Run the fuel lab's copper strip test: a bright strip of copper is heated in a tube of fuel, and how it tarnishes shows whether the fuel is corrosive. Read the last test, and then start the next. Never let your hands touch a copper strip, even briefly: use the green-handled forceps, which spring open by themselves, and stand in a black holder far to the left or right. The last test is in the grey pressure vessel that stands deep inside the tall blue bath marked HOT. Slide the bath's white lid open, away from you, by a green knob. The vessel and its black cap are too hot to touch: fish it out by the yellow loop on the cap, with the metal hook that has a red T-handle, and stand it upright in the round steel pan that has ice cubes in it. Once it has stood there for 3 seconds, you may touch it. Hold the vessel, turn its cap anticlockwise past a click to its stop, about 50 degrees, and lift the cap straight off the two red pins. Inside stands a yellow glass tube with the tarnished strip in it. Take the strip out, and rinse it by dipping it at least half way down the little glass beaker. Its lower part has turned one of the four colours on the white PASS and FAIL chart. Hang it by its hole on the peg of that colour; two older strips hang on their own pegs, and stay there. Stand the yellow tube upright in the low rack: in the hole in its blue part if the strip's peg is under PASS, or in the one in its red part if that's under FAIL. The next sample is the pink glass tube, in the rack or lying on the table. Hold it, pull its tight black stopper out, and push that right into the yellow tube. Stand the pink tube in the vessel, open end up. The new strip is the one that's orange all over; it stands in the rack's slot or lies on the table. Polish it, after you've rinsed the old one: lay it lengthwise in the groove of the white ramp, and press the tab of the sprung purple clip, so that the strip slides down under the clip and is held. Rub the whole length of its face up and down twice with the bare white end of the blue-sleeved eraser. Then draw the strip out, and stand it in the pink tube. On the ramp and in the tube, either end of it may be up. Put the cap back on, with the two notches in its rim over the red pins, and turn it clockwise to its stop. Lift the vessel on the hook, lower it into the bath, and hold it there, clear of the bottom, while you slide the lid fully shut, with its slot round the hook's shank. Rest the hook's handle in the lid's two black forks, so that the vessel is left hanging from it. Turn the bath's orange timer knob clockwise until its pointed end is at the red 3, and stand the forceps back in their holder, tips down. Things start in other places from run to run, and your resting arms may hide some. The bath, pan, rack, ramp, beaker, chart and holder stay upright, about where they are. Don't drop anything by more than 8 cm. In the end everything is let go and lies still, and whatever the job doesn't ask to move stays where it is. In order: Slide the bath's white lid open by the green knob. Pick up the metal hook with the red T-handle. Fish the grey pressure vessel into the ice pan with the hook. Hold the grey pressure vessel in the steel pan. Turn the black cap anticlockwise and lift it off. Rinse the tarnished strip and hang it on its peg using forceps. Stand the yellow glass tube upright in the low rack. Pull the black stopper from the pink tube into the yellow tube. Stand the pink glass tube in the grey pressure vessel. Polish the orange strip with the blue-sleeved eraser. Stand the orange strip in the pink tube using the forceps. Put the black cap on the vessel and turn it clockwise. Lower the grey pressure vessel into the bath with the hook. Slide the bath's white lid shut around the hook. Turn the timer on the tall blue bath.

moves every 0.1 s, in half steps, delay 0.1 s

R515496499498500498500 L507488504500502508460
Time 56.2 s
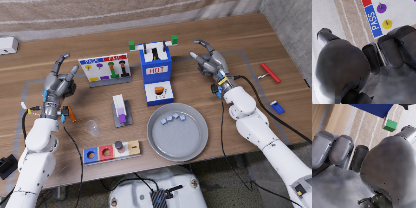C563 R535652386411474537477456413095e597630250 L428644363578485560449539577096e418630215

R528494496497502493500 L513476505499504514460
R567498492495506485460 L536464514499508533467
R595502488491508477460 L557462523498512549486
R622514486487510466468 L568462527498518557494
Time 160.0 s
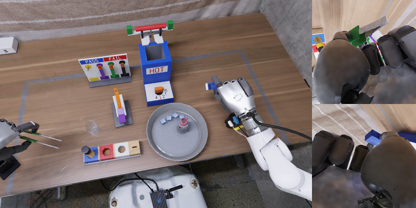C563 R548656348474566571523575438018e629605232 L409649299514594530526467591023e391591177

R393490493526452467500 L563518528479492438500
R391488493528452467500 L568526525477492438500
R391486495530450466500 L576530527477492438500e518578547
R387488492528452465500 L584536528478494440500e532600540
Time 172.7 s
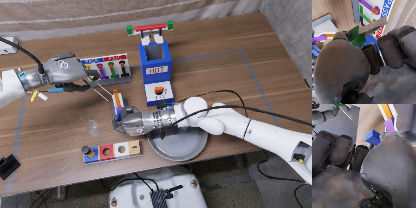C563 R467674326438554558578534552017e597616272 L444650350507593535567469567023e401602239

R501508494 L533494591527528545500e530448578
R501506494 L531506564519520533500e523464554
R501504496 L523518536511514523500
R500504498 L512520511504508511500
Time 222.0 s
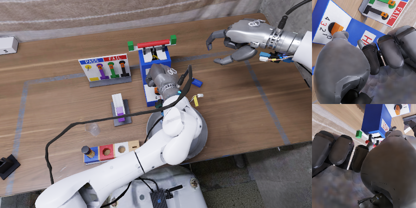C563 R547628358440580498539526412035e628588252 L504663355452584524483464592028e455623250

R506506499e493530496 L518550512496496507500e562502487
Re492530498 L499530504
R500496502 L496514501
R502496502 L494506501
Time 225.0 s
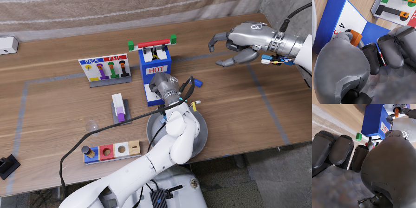C563 R548628358440580498538526411035e628592251 L503678358453583530497464593014e456625246

L499498496502562500500
L499498496500562502500
L499498494500562502500
L499498496502562502500
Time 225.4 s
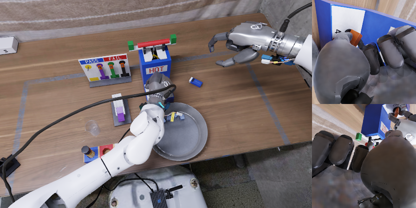C563 R548628358440580498538526411035e628592251 L503678358468583546531463588014e433624243

L499498496502562502500
L499498496502562502500
L497500497499562504500
L496500499499562504500
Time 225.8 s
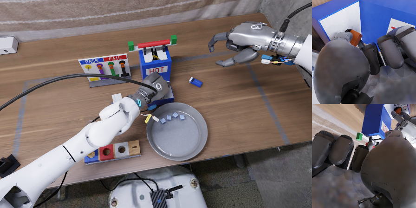C563 R548628358440580498538526411035e628592251 L503678357494582556569463562014e419613248

L496500501500562502500
L495500503502562502500
L495500503502560502500
L497500505499534504500
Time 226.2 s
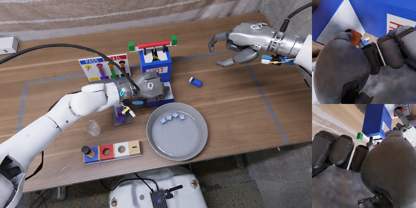C563 R548628358440580498538526411035e628592251 L503678356519581555589463525014e422603258

L497500505497510503500
L497500503
L497500503
L497500503
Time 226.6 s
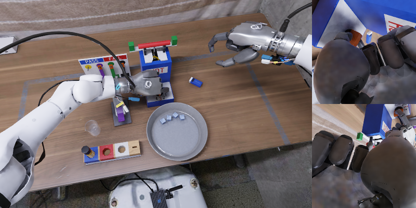C563 R548628358440580498538526411035e628592251 L503678356521582553591464522014e427599264

L497500503
L497500503
hold
L497500503
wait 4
L497500503502500500517
L497500503502500500517
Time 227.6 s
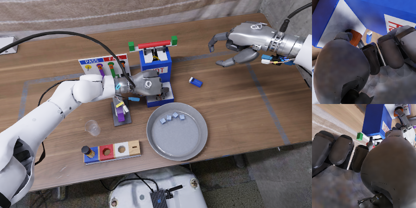C563 R548628358440580498538526411036e628592251 L503678356521582553591464521016e427599264

L498500502500498500510
hold
L498502498
L498502498
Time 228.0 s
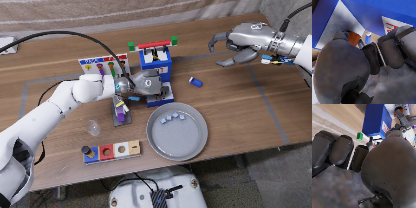C563 R548628358440580498538526411036e628592251 L503677357520582553591464522025e427599263

L500502498
L499494496
L498486491
L497464485
L496444479
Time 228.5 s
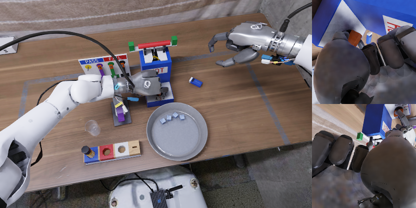C563 R548628358440580498538526411036e628592251 L502676355519583553591465523025e424599262

L487432466502502498523
L483426455502502498523
L480432449502502498512
L481438447
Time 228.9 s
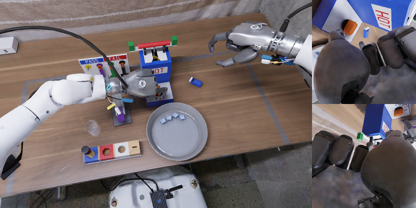C563 R548628358440580498538526411036e628592251 L498665348519583553591465523047e412596256

L489456459
L494470472
L501484486
L503492497
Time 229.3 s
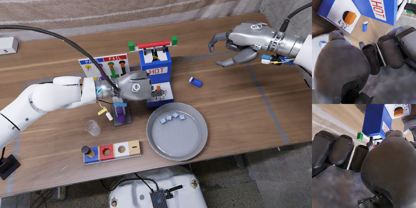C563 R548628358440580498538526411036e628592251 L495658341520582553591464522047e404593250

L504496499
L504496501
L504494501
L504494501
L502496500
hold
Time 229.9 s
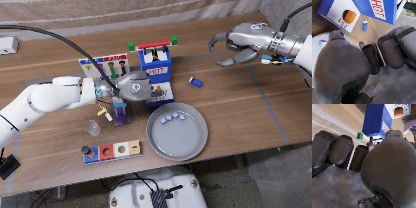C563 R548628358440580498538526411036e628592251 L495658341520582553591464522047e403593249

hold
hold
hold
hold
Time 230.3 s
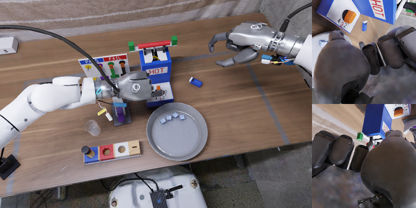C563 R548628358440580498538526411036e628592251 L495658341520582553591464522047e403593249

hold
hold
hold
hold
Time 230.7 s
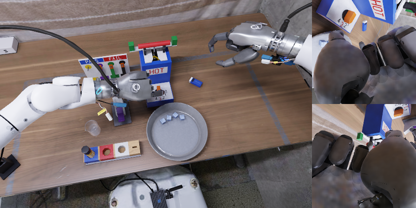C563 R548628358440580498538526411036e628592251 L495658341520582553591464522047e403593249

hold
hold
hold
hold
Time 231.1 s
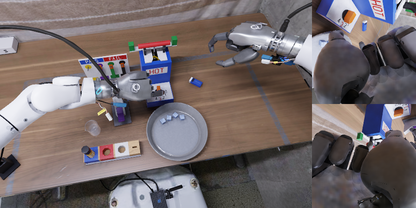C563 R548628358440580498538526411036e628592251 L495658341520582553591464522047e403593249

done
